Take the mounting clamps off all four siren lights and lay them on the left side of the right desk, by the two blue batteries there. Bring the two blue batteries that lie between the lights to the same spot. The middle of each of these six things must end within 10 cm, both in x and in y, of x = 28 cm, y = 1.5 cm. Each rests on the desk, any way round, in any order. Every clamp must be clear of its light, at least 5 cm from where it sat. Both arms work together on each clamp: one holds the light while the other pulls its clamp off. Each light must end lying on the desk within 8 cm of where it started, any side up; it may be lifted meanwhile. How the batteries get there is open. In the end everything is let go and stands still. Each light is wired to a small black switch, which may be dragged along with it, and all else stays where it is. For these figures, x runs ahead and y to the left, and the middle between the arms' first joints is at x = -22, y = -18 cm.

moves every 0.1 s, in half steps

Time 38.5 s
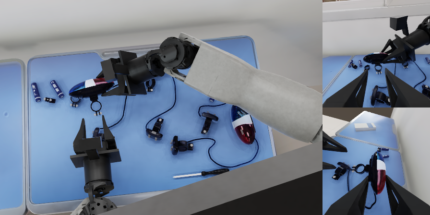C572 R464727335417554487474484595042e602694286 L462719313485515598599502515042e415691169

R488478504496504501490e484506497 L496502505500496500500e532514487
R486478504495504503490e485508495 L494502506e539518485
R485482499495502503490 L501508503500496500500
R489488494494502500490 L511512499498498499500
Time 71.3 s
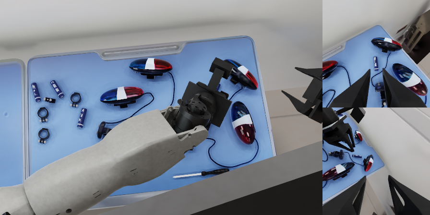C572 R572710333438547563547458577055e638680195 L532728332532577555588497453030e421688247

L506502508
L506498502e498492512
L501496503e496492511
L499496504
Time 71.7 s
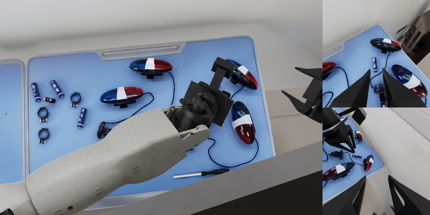C572 R572710333438547563547458577055e638680195 L533728332533577555588496453030e422688248

L499496504
L499498504
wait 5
L502516507
L506532515
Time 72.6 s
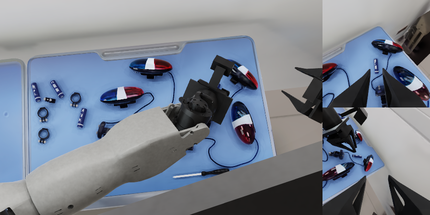C572 R572710333438547563547458577055e638680195 L533729334532576556588497453030e422688248

L510548522
L515558518
L515548513
L510534509
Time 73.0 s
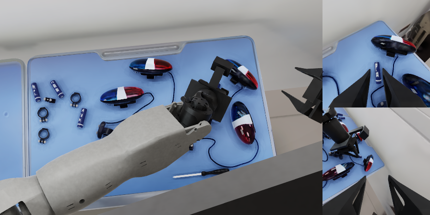C572 R572710333438547563547458577055e638680195 L534739338532576556589497454030e425688250

L507516504498500499471
L506506500498500499471
L506500496500500500484
L504502495500500500488
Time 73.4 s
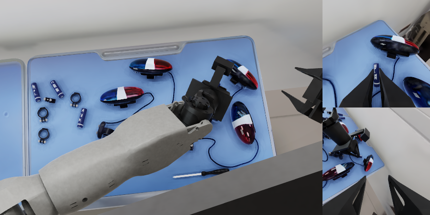C572 R572710333438547563547458577055e638680195 L535740339532576556589497454013e426689250

L503502497498502499488
L503500499498502499488
L503488499
L501478498
L501456498
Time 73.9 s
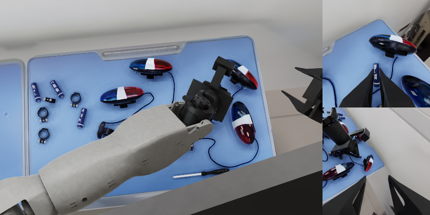C572 R572710333438547563547458577055e638680195 L536739338532577555588496453013e426688251

L499434502
L501440504
L497458503
L496482499
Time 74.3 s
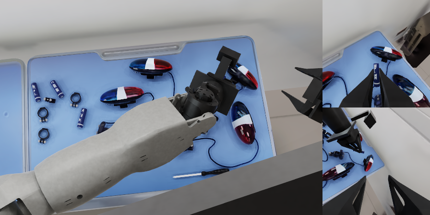C572 R572710333438547563547458577055e638680195 L536728339533576556588496453013e425687252

L497498497e493490508
L496502501e493492508
L497498503
L497498503
